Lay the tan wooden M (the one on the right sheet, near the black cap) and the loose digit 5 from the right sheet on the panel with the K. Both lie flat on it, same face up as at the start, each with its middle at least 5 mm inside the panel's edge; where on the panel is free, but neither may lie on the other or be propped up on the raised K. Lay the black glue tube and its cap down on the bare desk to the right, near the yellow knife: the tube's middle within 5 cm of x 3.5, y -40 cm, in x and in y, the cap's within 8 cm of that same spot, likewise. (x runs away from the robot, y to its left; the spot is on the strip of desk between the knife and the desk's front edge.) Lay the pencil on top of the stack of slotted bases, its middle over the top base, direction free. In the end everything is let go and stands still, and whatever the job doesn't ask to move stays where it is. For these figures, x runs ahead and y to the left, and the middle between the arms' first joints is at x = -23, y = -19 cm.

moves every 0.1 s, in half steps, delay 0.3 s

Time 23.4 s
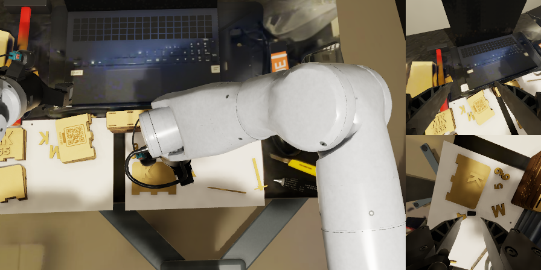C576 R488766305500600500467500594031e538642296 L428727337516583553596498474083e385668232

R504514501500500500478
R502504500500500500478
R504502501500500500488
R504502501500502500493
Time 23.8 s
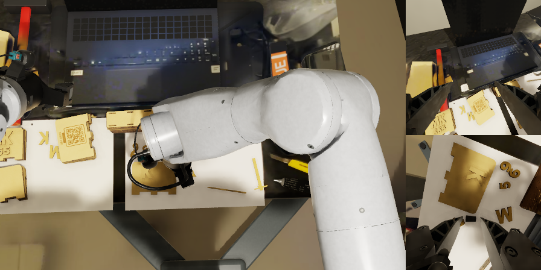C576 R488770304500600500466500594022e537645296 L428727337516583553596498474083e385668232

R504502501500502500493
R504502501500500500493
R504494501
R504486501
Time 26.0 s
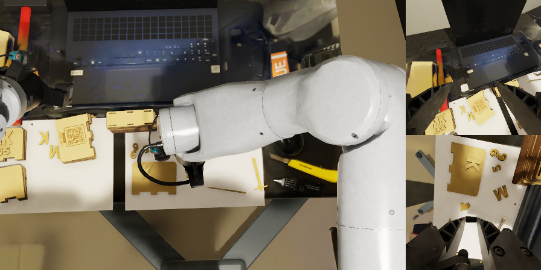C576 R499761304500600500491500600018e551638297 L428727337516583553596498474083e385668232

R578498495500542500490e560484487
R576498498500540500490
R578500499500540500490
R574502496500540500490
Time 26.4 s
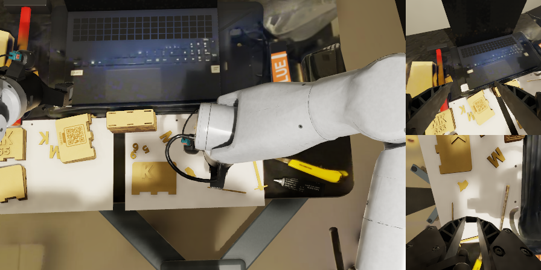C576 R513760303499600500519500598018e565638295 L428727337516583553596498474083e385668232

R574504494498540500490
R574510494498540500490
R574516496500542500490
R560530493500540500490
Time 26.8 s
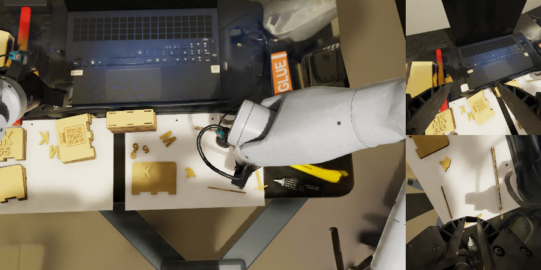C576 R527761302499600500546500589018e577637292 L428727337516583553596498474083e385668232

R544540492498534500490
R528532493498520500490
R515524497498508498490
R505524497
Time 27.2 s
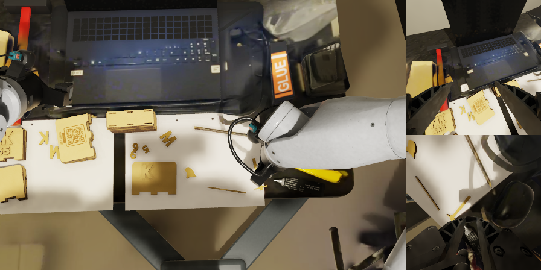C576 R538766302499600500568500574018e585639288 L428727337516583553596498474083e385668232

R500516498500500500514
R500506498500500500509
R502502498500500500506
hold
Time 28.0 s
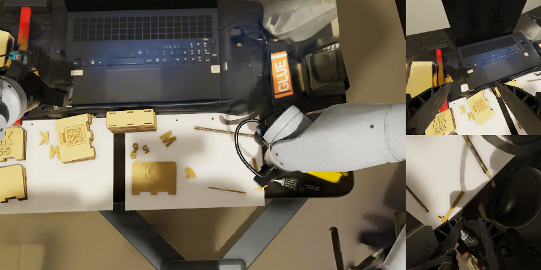C576 R540770302500600500570500571026e586642288 L428727337516583553596498474083e385668232

R500478498
R500462502
R500454502
R501470504
R499488504
hold
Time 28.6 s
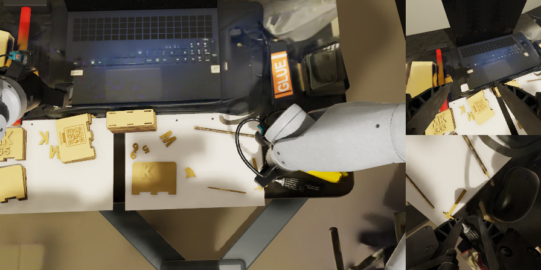C576 R540764301500600500570500571026e587640287 L428727337516583553596498474083e385668232

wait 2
R485490515500486500500
R468484530500472500500
R454486548502466500500
R450492549502464500500
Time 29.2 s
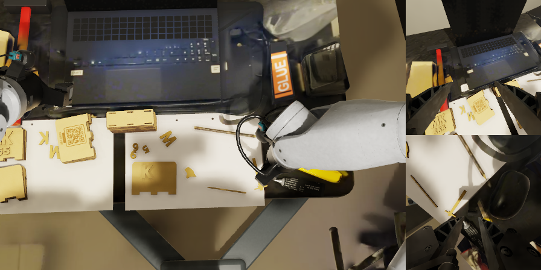C576 R540762302500600499567501574026e586637287 L428727337516583553596498474083e385668232

R450498549500464500494
R450500545500464498494
R468500528502480498500
R471502523500482500500
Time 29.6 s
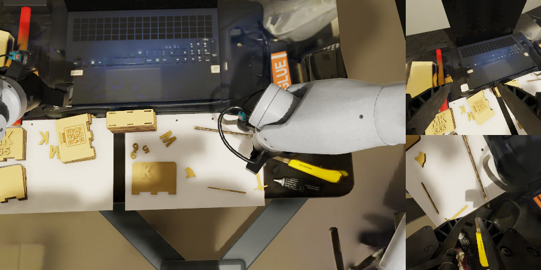C576 R530760311499600499547501588023e578636291 L428727337516583553596498474083e385668232

R471504525500478500500
R470504529502480500500e451496513
R478504516500488500500e462496509
R489506516500488498500
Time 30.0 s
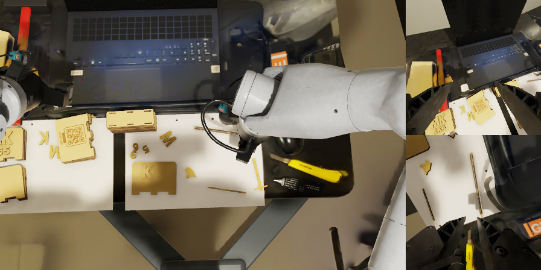C576 R524760317500600500532500595020e570637294 L428727337516583553596498474083e385668232

R487508516500486498500
R487510512500488500500
R490510508500492500500
R495508507500494500500
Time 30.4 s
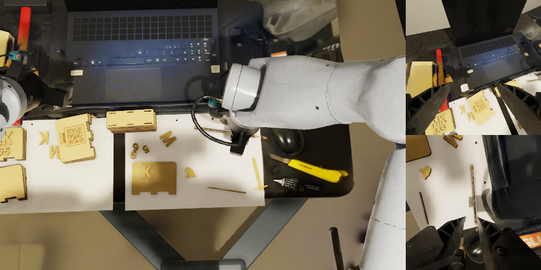C576 R520761320500600500523500597020e564637295 L428727337516583553596498474083e385668232

R493508507500492500500
R493508507500492500500
R493508507500492500500
R495506505
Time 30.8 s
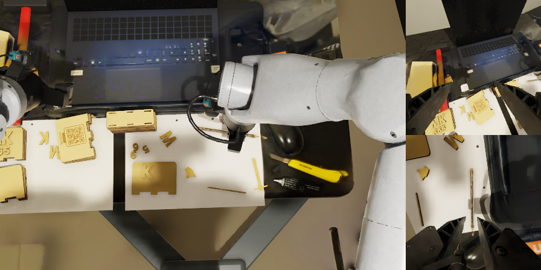C576 R519763322500600500517500598020e561638296 L428727337516583553596498474083e385668232

R497504504
hold
hold
hold
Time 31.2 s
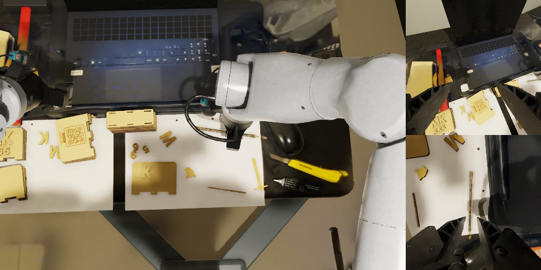C576 R518764323500600500514500599020e559638297 L428727337516583553596498474083e385668232

R498506498
R498510498
R498512498
R498512498
R498512498
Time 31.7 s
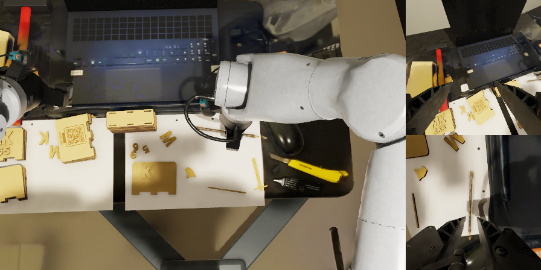C576 R517765322500600499514501599020e559639297 L428727337516583553596498474083e385668232

R498512498
R500510500
R500510500
R500512500
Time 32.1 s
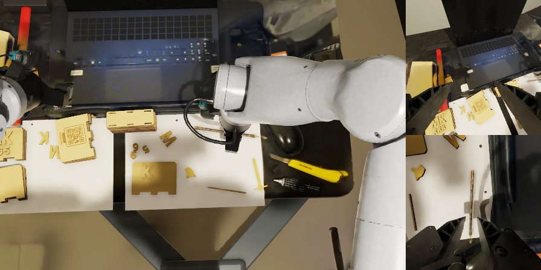C576 R517767322500600500514500599020e559641297 L428727337516583553596498474083e385668232

R500512500
R500512500
R500510502
R500508502
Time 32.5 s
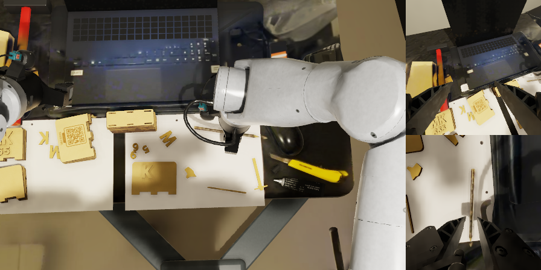C576 R517769322500600499514501599020e558642297 L428727337516583553596498474083e385668232

R502506502
R500506500
R500506500
R500506500
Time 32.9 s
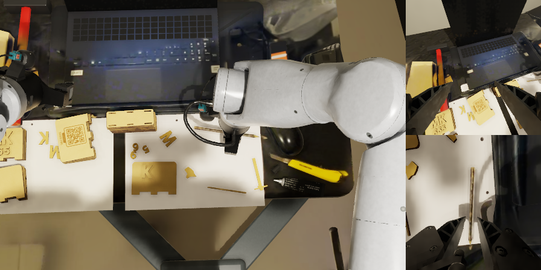C576 R517770322500600500514500599020e558644297 L428727337516583553596498474083e385668232

R500506500
R500500500
hold
R500498500
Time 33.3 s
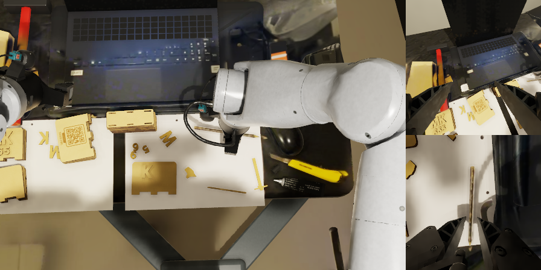C576 R517771322500600500514500599019e557644297 L428727337516583553596498474083e385668232

hold
R500498500500500500480
R500500500500500500480
R500500500500500500492
R500500500500500500494
R500500500500500500494
R500500500500500500494
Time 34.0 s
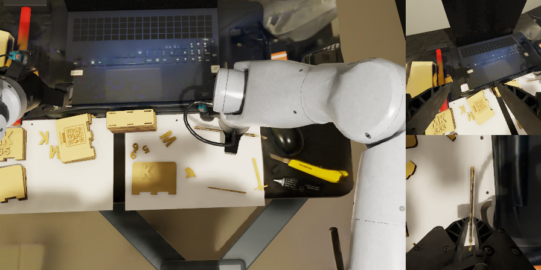C576 R517771322500600500514500599006e558644297 L428727337516583553596498474083e385668232

R500492500
R500484500
R500472500
R500466500
R498476502
R498490502
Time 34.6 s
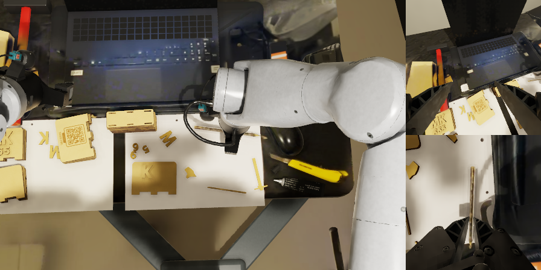C576 R517768322500600500514500599006e558642297 L428727337516583553596498474083e385668232

hold
hold
hold
hold
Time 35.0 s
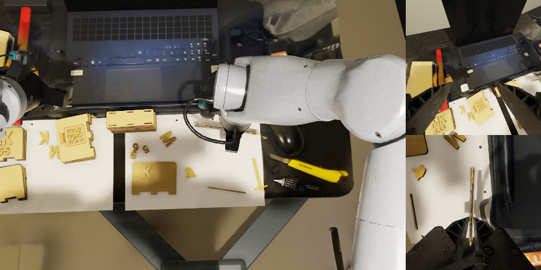C576 R517765322500600500514500599006e559638297 L428727337516583553596498474083e385668232

R490460500
R477424502500498500494
R451432511
R437460512502496500494
R427476508500494500494
R449484508
R448494506502496500494
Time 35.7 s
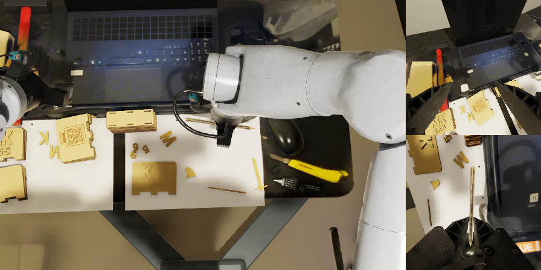C576 R509754322500600499513501599006e556633296 L428727337516583553596498474083e385668232

R436500506
R420500503500494500494
R445502501e446504496
R446502504e442504493
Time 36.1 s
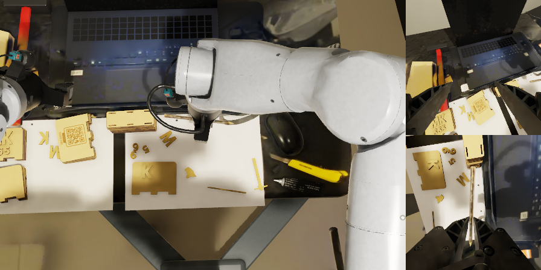C576 R498751324500600500511501599006e548634296 L428727337516583553596498474083e385668232

R439502509502496498494
R425502508502494500494
R445504501
R444506503
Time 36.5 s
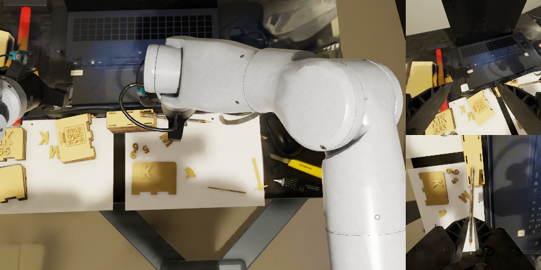C576 R486751325500600499509501600006e538636295 L428727337516583553596498474083e385668232

R436506506500496498494
R422508503502494500494
R451508503
R459516500
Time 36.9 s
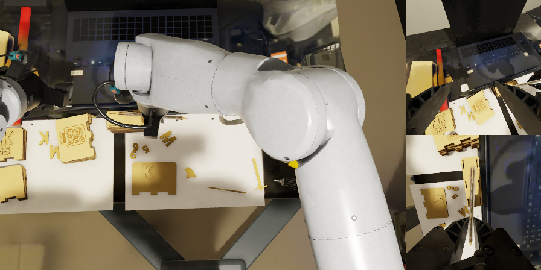C576 R474751326500600499507501600006e528640294 L428727337516583553596498474083e385668232

R458522506500498498494
R459522500
R480524498
R494526499
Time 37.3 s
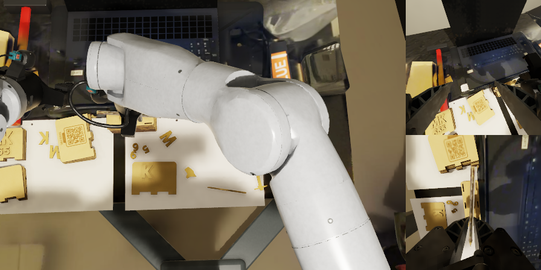C576 R464753327499600499506501600006e520646291 L428727337516583553596498474083e385668232

R500518500500498498514
R498508500500498500512
R498502502502498500509e506506503
hold
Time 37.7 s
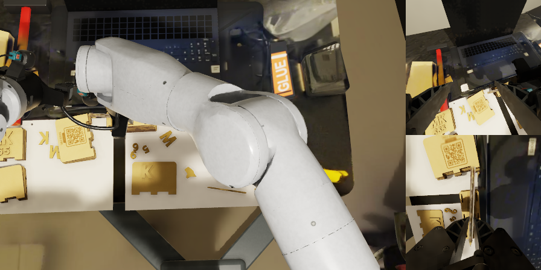C576 R462757326500600499505501600008e516652289 L428727337516583553596498474083e385668232

hold
hold
R502490500
R502480500
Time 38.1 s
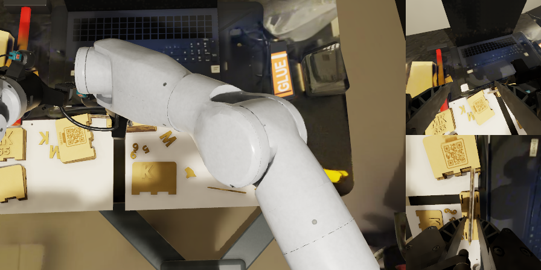C576 R461757327500600500504500600017e516652289 L428727337516583553596498474083e385668232

R499468504
R499464504
R500476502
R500490502
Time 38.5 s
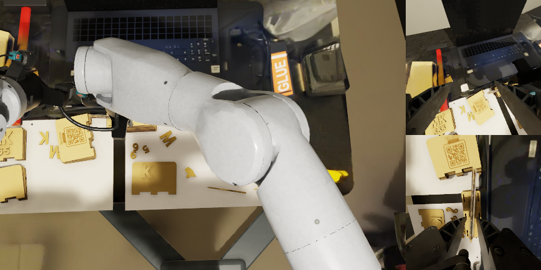C576 R461754326500600500504500600017e517650289 L428727337516583553596498474083e385668232

hold
hold
hold
R518498493500518500505
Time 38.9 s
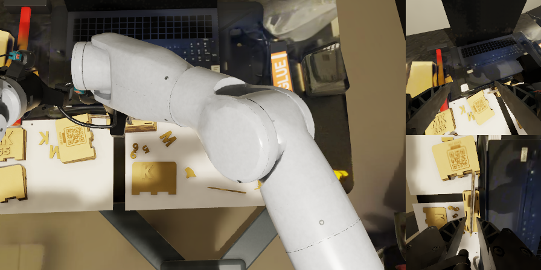C576 R461752326500600500504500600017e520647291 L428727337516583553596498474083e385668232

R536498485500534500505
R549498481498540500508
R549498479498540502506
R547500479498540502509e548472514
R549502477498540500506e531462506
R553506488503538496508
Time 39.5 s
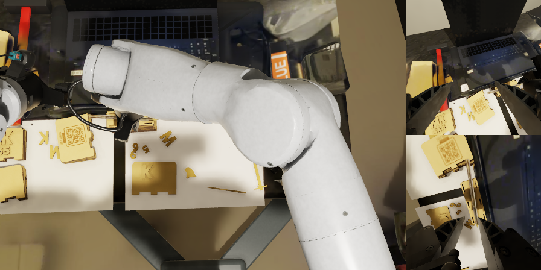C576 R469751323500600501531499595027e528645294 L428727337516583553596498474083e385668232

R549512487502538498505
R543522488500536500500
R534526490500532500500
R524524492500524498500e498496500
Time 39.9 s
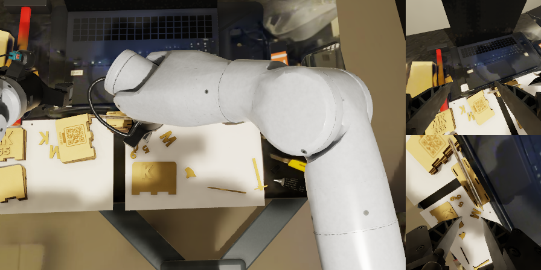C576 R477753318499600500557501582037e535641296 L428727337516583553596498474083e385668232

R514524492498516498500e490502498
R506522499500510498500
R504520501502510500500
R504518499500510500500
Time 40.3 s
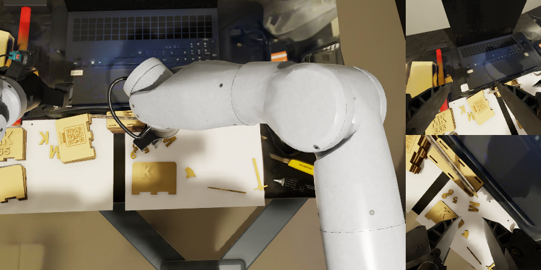C576 R482757317499600499571501570037e537641296 L428727337516583553596498474083e385668232

R504516499500508498500
R504516501500506498500
R500514498500506500500
R502514500500506500500
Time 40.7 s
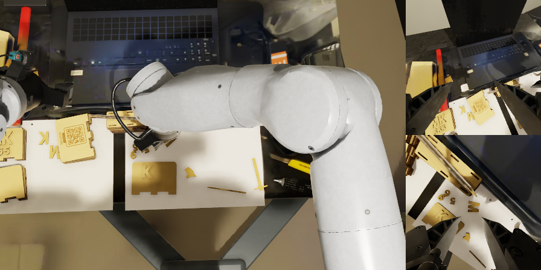C576 R483760317499600500576500565037e537642296 L428727337516583553596498474083e385668232

R504512501
R502508500
R502504500e508510502
Re508508502
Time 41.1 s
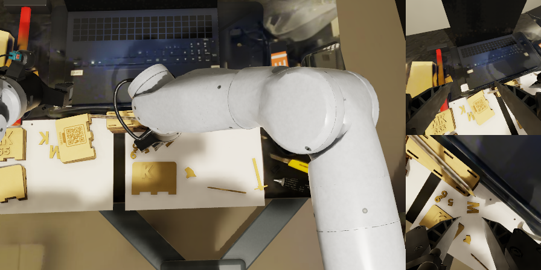C576 R483762317499600500578501563037e537644296 L428727337516583553596498474083e385668232

hold
hold
hold
R500522502500502500500
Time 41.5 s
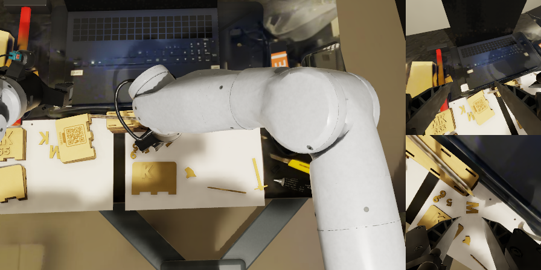C576 R483763317500600500578500562037e537646296 L428727337516583553596498474083e385668232

R499540504
R500536500
R501528496
R500526500
R500518498500500500483
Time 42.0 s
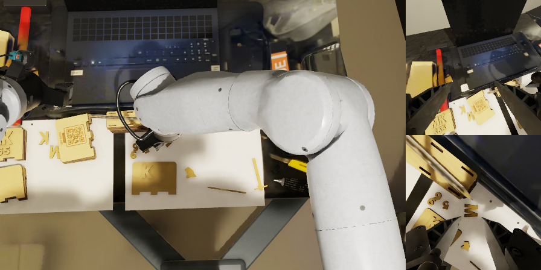C576 R483768317500600500579501562037e536649296 L428727337516583553596498474083e385668232

R498508500500500500483
R498502500500500500490
R500502498500500500494
R500502498500500500494
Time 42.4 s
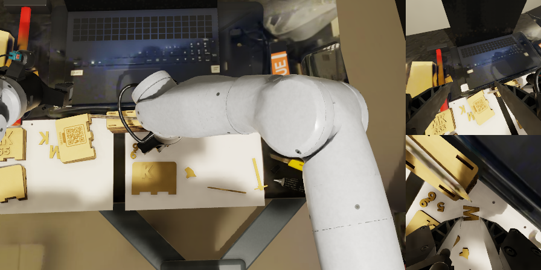C576 R483771317499600500579501562027e536652296 L428727337516583553596498474083e385668232

R500502498500500500494
R500494498500500500504
R500486498
R500474500500500500490
R500466502
R499476504e514490503
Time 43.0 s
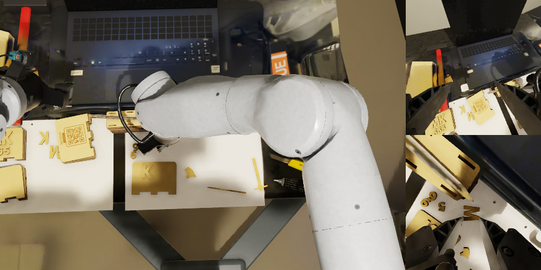C576 R483770317500600499579501562027e536651296 L428727337516583553596498474083e385668232

R499490504e510500502
hold
hold
hold
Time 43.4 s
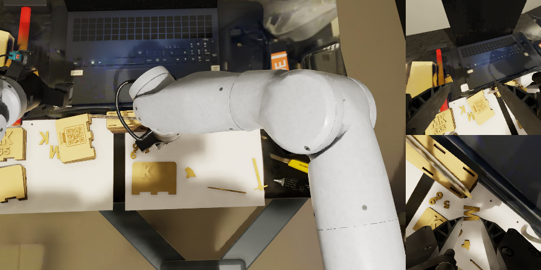C576 R483765317499600500579501562027e537648297 L428727337516583553596498474083e385668232

R499502473
R498500449
R497500432
R497498432
R497498451
